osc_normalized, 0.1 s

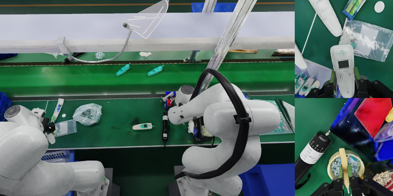R 388 -237 35, 0 1 -100, 67 -75 -1, 11. L 265 563 92, 1 0 -100, 56 -83 1, 39. Camera -97 -8 1145, 50 -3 -87, -3 -100 1

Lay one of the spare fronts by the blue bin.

[0.000, 0.000, 0.000, 0.000, 0.000, 0.000, 1.00, 0.096, -0.116, 0.081, -0.006, -0.001, -0.043, 1.00]
